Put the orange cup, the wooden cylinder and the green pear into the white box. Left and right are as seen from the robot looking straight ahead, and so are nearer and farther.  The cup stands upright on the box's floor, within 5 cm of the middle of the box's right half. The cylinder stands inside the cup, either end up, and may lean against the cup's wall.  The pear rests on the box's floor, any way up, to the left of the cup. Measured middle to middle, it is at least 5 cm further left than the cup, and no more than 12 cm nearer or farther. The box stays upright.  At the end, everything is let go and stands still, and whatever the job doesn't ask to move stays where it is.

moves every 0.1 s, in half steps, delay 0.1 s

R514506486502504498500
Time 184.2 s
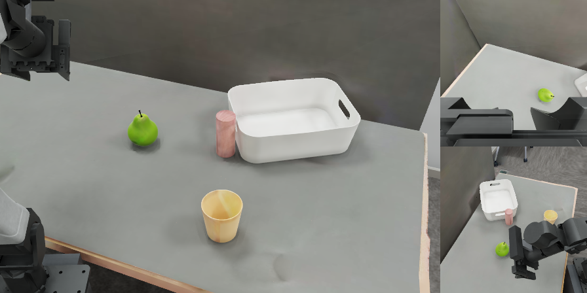C540 R412617451499565576600500501074

R527514471504508496500
R552530443506518496500
R574556418500528498500
R591576399498538498500
R597582391500544498500
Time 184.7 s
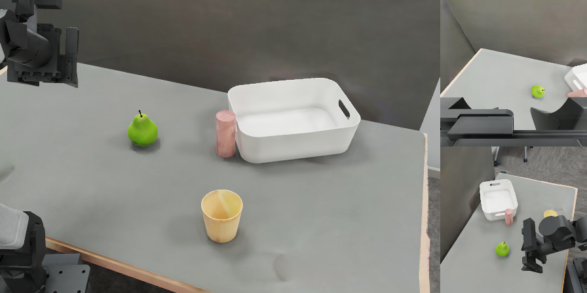C540 R420617442507559580600500491074

R601582385502550498500
R601580387502554498500
R595578393502558498500
R587580398500558498500
R581578404498558498500
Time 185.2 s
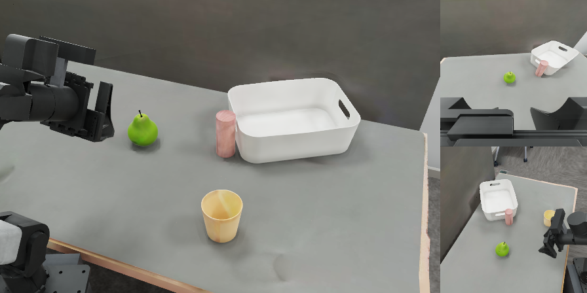C540 R443627420540551576588500453074

R581574406498558498500
R581574410498558500500
R582572414498558500500
R582570422498554500500
R582572428498550502500
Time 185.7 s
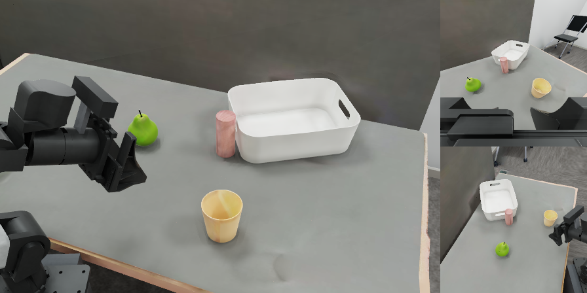C540 R463634401573543553559500419074

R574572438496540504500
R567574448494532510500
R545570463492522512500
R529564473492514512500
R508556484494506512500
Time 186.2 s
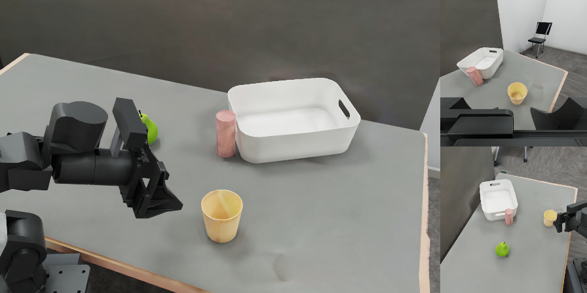C540 R481638391587537532535500406074

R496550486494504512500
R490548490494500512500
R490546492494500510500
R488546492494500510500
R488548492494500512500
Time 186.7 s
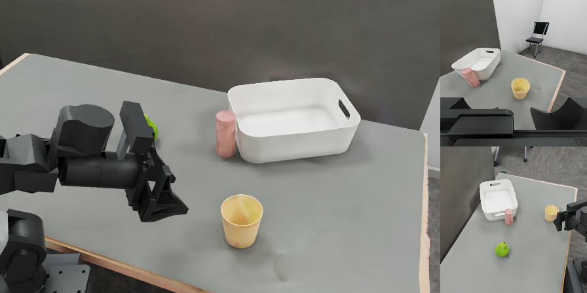C540 R482639390588537530533500405074

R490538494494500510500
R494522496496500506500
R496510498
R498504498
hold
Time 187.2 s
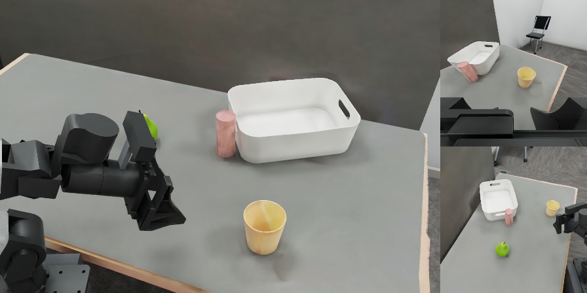C540 R481644389586541530533500405074

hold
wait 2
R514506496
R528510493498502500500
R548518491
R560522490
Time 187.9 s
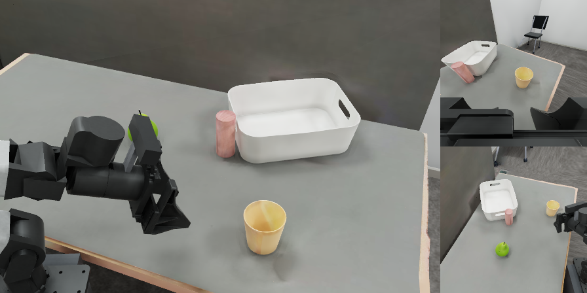C540 R485645387587542527530499405074

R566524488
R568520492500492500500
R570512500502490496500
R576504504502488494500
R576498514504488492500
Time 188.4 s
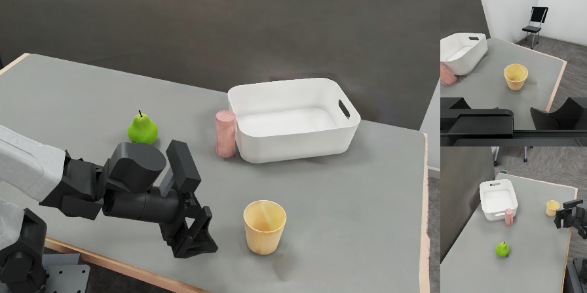C540 R496656383585547525529499404074

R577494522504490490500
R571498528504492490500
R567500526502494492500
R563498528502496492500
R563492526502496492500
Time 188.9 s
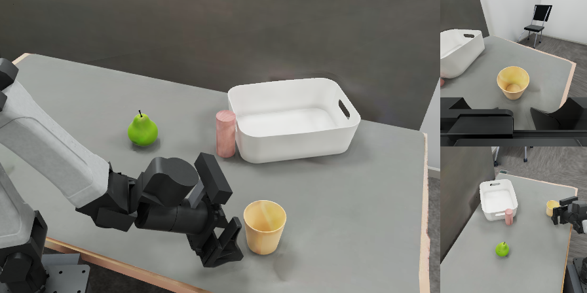C540 R507663384584547527531499405074

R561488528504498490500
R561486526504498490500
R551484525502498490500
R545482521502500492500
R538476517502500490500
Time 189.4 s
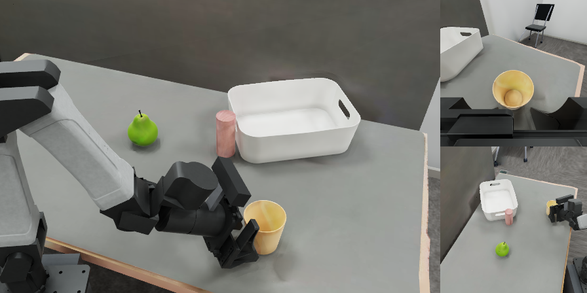C540 R513667386584547528532499405074

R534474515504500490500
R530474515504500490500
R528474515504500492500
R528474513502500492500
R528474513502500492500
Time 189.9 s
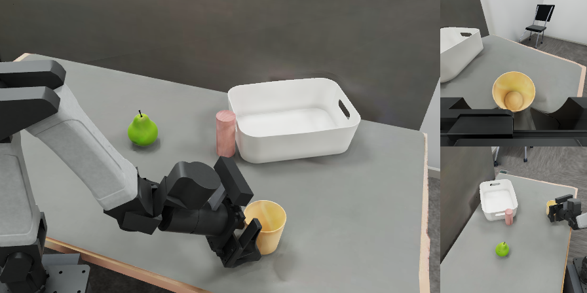C540 R515666387584546528533499406074

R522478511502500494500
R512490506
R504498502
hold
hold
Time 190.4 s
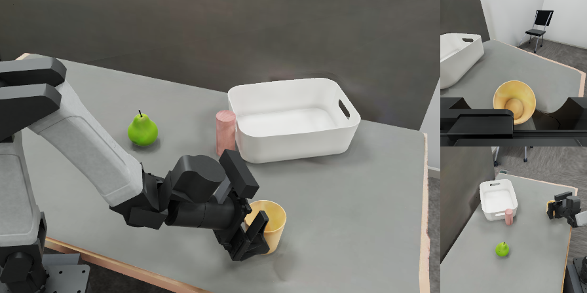C540 R518663388585544529533498406074

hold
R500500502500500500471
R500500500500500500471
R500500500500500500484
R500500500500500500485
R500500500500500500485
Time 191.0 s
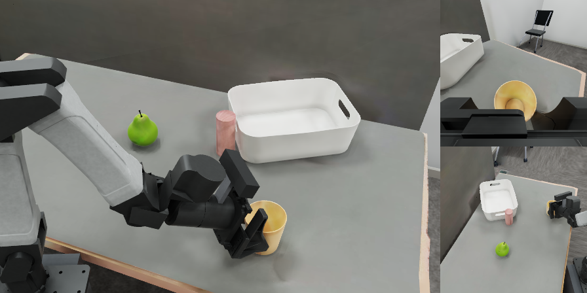C540 R518663389585543529533498406061

R500500500500500500485
R500478502
R500456504
R509420530
R522388555502496492490
R545366597504494484490
R555362616505494482490
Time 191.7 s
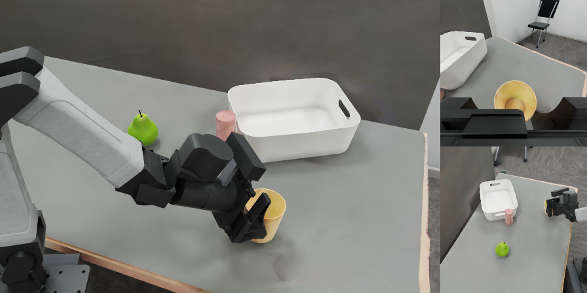C540 R518657395581550530535499406061

R554386631506496486490
R552412631504498492490
R552444631
R550460631500504500490
R554466635
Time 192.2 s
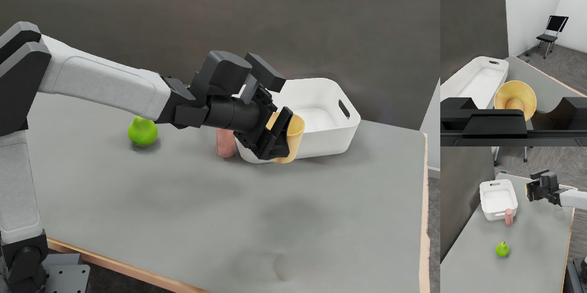C540 R528636425581544537543498410061

R556468636502506498490
R558482638504508498490
R558496638504508496490
R554510629502508498490
R547520617500510498490
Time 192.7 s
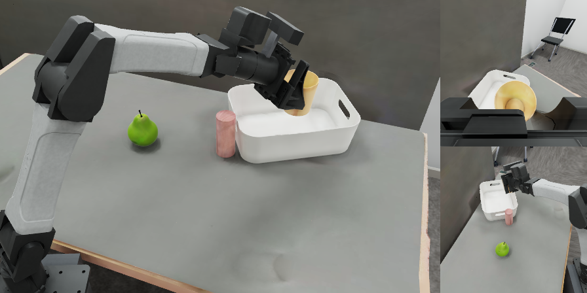C540 R540633458581544538543498410061

R538516587502510498490
R532508565502510498490
R525500537502508498490
R523494523504506496490
R512496510502504496490
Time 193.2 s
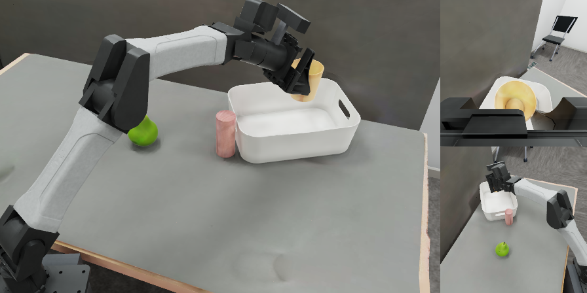C540 R546636475582544535541498409061

R508500504
R504506502
R502508502
R502508502
R502508502
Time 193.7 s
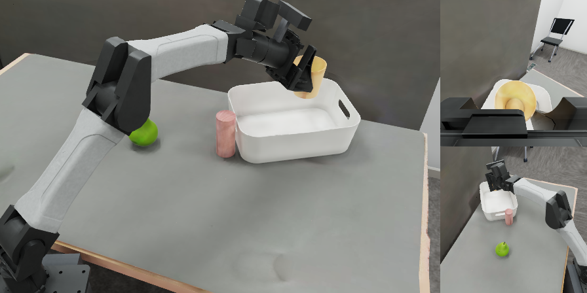C540 R547635475583543535539498408061

R502508502
R500506502
hold
hold
hold
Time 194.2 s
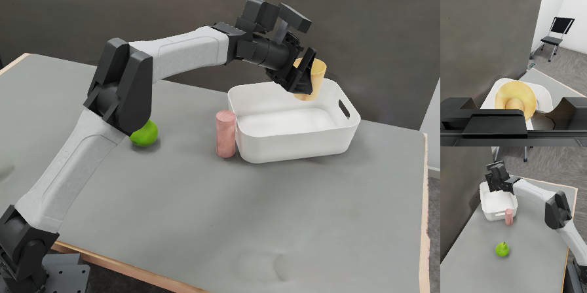C540 R547637476583543534539498408061

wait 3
R504518502
R508538502502500500490
R510578502
R508624496494500508490
R504650492488500514490
R502652488486500514490
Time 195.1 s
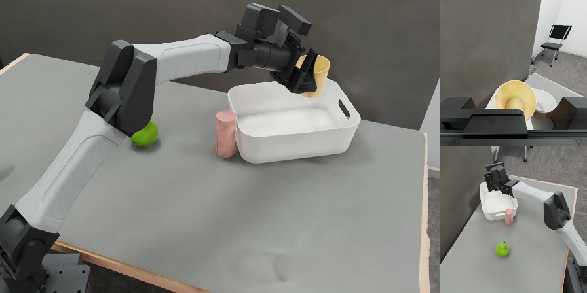C540 R550639479586536537539501408061

R498626486490500512490
R496598486494500508490
R496570486494500508490
R494560486494500508490
R494550486494500508490
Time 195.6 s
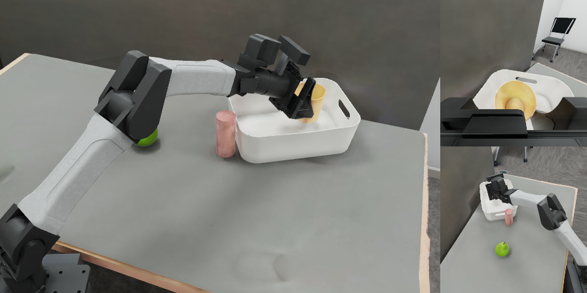C540 R550656479585539536539499408061

R494546484494500508490
R494544484494500508490
R494544484494500508490
R494544484494500508490
R494546484494500508490
R494538488494500508490
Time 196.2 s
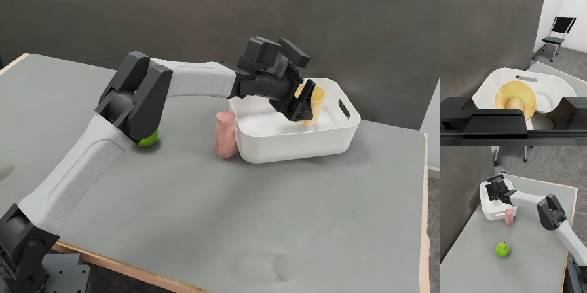C540 R550658479584540535539499408060

R496524494
R498508496
hold
hold
R502498496
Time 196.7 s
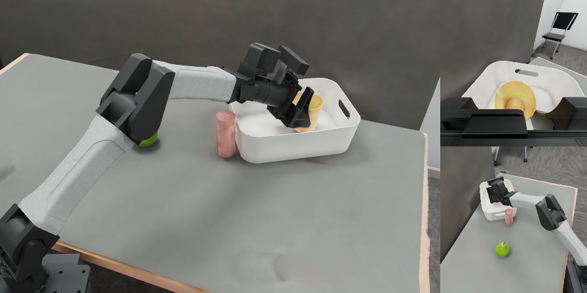C540 R549662478583543534539498408060

R502496498
R502496498
R502496498
R502496500
R500496500
R500494500
R500496500
R500494500502500498514
R500494500502500498513
R500492502502500498512
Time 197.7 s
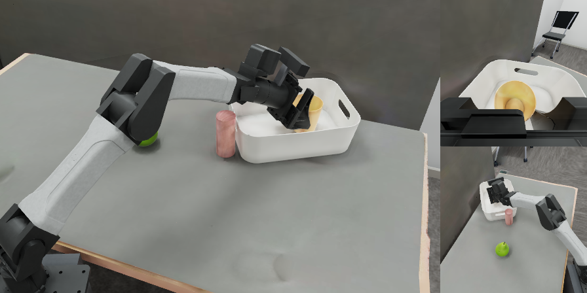C540 R549663478583544534539498408069

R502486502
R502484504
R502486504
R502486502
R502488502
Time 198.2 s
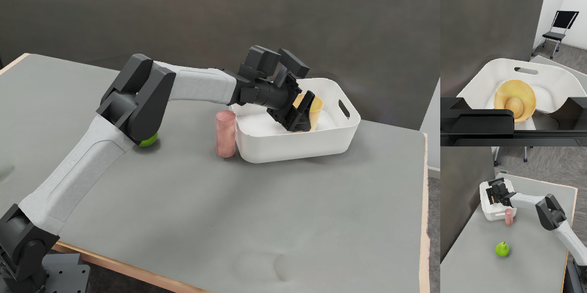C540 R549664477583544534539498408073

R500488502
R500488502
R500488502
R500490502
R500490500
R500490500
R500492500
R500492500
R500492500
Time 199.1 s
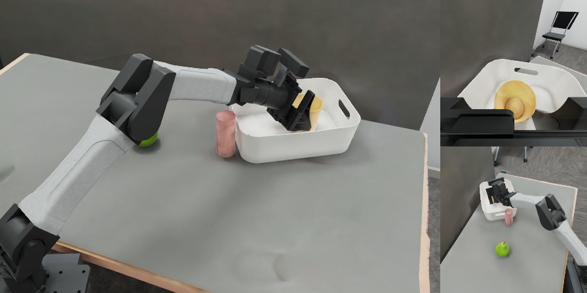C540 R549663478583543534539498408073

R500494500
hold
hold
R500504500
R500504500
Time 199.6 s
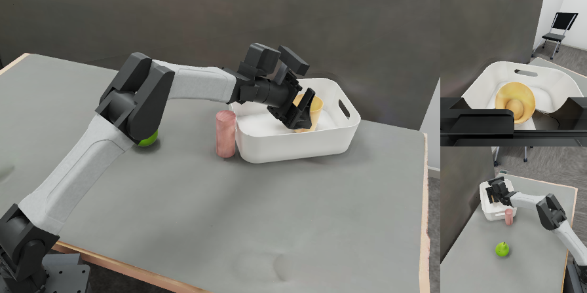C540 R549662478584542535539499408073

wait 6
R488486494
R478468491
R462430483
R456392483
R443366480504502496500
R431360480506502492500
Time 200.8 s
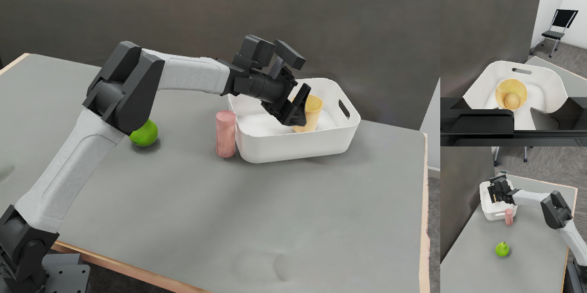C540 R544654473582546533539498408073

R397396473506506490500
R371440464504510490500
R351482454502512492500
R346502448500514492500
R354510438500518490500
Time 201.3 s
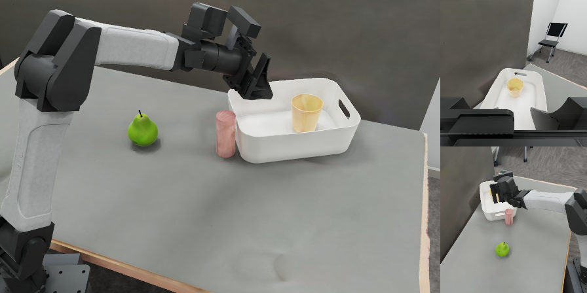C540 R520634466586537535537500407073

R364506434502520488500
R388506435502520488500
R408510441502518488500
R439514452502516490500
R455518459500514492500
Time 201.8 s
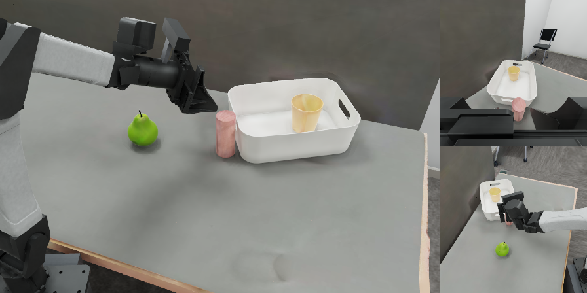C540 R493634456590531530532500405073

R477514475498512496500
R490510484498508498500
R498506492500506498500
R498506494
R496510494
